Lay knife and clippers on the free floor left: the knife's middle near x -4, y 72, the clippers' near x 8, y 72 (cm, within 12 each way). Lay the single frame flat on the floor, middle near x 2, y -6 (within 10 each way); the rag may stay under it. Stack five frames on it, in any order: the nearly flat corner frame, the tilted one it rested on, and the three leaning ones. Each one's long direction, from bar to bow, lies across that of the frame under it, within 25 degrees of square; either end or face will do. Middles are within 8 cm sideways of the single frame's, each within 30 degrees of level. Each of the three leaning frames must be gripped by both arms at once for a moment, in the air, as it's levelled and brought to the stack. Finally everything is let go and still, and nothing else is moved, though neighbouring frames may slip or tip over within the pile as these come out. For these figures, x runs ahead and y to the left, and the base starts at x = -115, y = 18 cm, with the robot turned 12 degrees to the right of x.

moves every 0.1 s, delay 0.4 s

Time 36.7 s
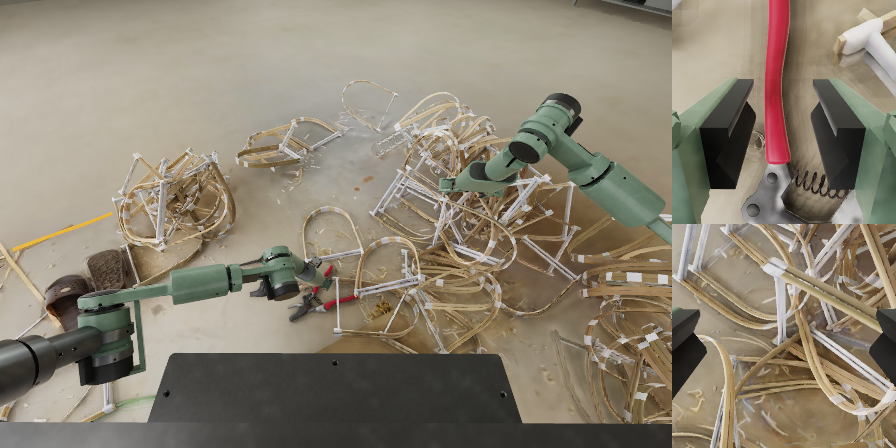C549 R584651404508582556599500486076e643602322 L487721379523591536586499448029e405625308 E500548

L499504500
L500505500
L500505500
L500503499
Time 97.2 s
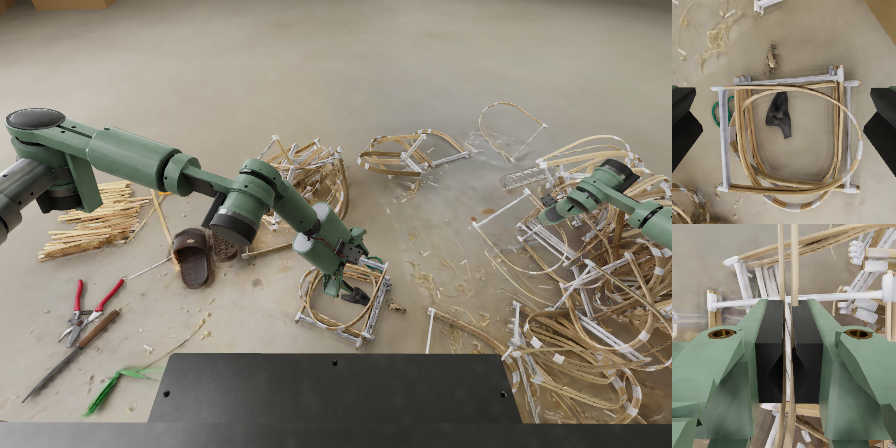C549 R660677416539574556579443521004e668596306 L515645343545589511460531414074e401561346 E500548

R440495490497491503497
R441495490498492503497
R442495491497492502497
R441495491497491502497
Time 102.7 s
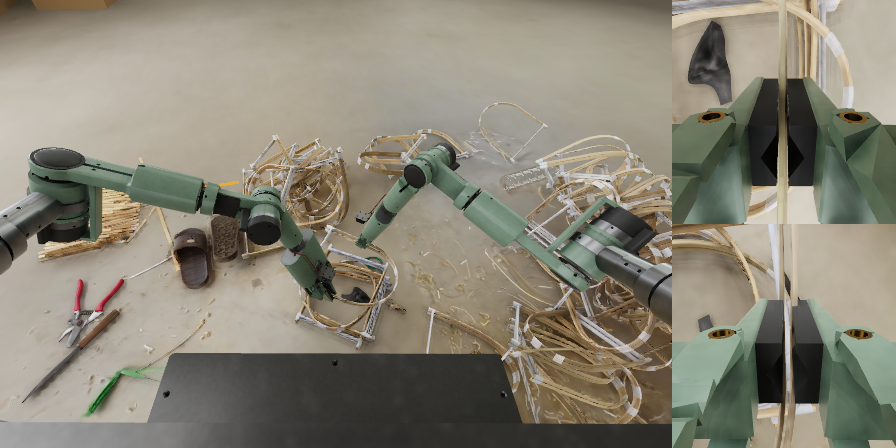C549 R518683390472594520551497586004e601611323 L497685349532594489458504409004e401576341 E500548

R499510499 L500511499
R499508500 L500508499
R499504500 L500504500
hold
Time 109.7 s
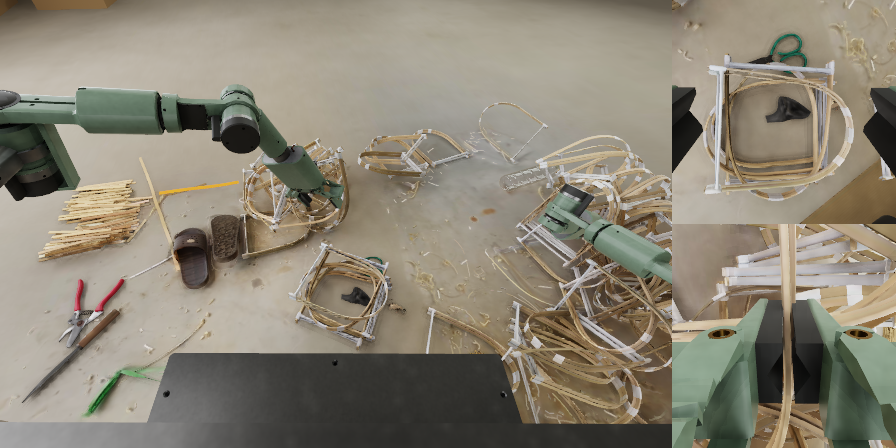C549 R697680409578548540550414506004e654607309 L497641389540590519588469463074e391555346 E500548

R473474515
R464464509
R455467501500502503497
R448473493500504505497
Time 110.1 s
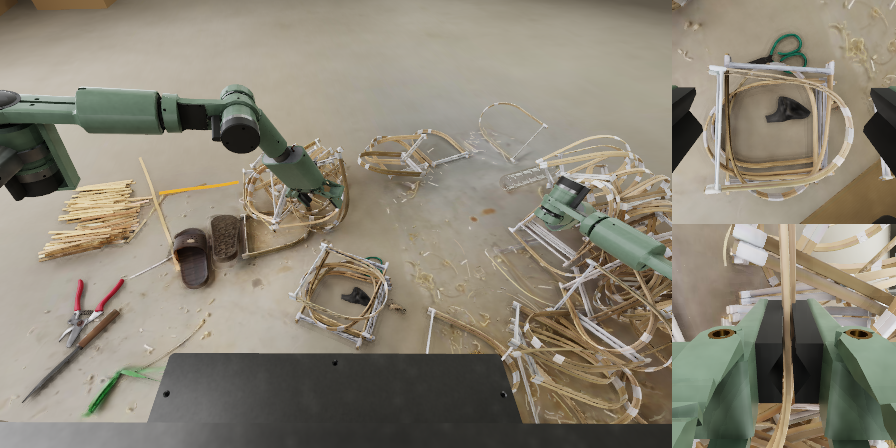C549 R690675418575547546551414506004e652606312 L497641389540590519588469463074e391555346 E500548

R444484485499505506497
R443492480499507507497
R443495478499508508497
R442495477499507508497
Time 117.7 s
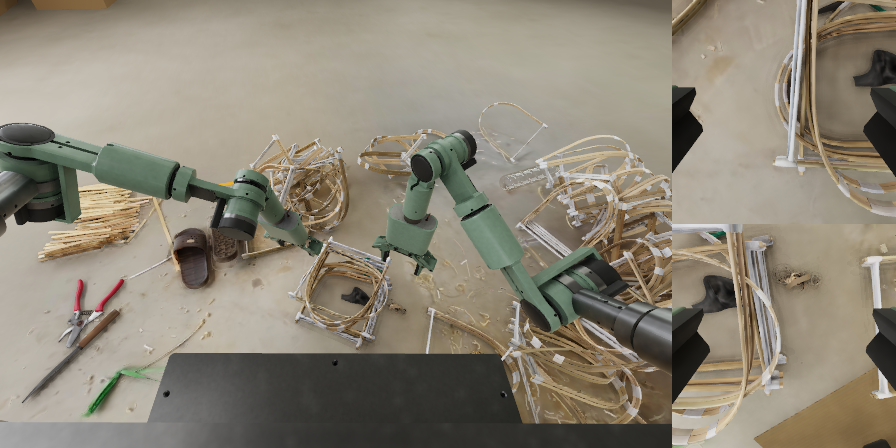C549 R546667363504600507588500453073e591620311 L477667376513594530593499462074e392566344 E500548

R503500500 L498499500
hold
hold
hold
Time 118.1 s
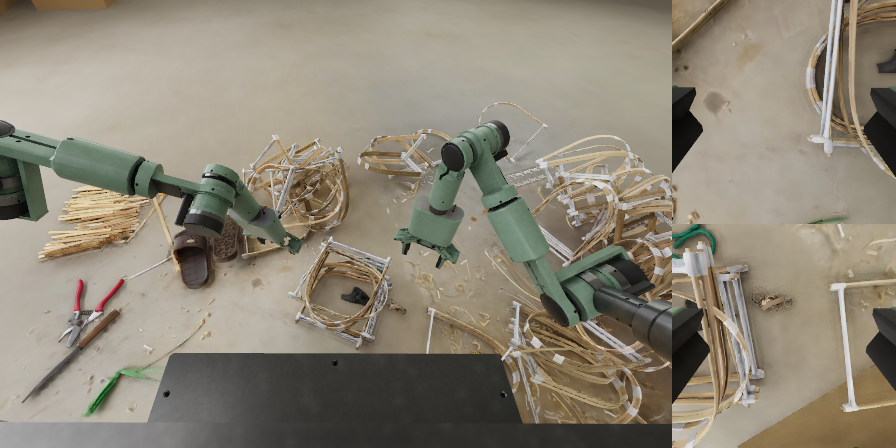C549 R557664366504600507588500452073e600620313 L467663374513594530593500462074e382564343 E500548

hold
hold
hold
hold
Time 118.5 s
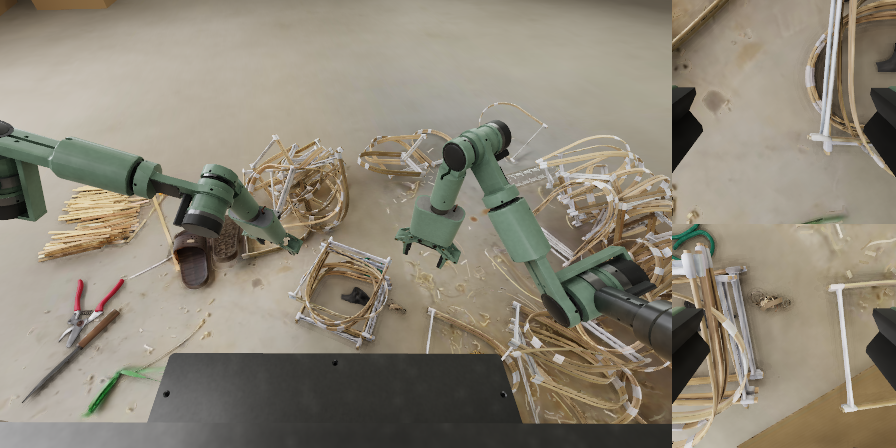C549 R557664365504600507588500452073e600620313 L467663374513594531593500462074e381564343 E500548

hold
hold
hold
hold
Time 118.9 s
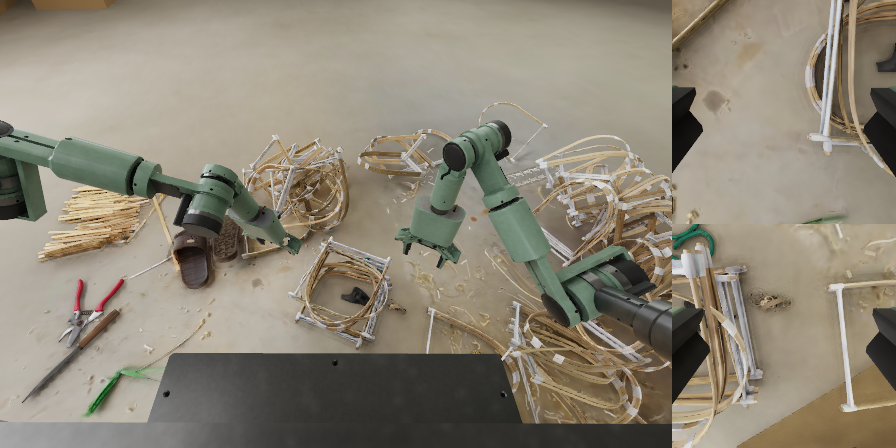C549 R557664365504600507588500452073e600620313 L467663374513594531593500463074e381564343 E500548

hold
hold
hold
hold
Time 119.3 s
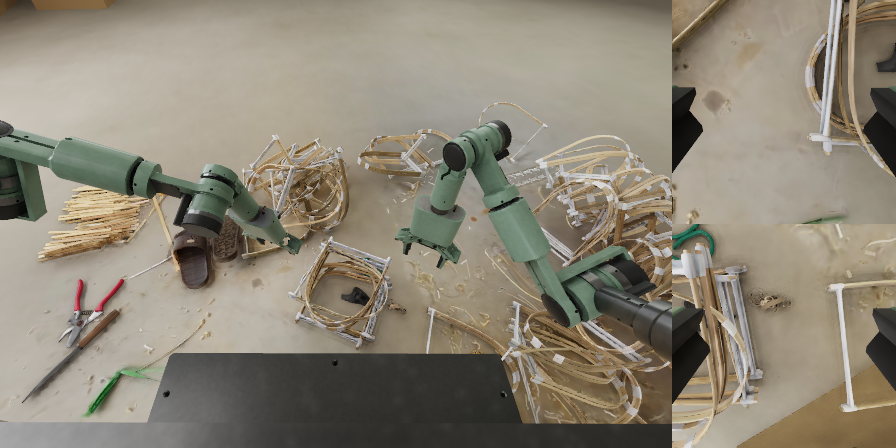C549 R557664365504600507588500452073e600620313 L467663374513594531593500463074e381564343 E500548

done
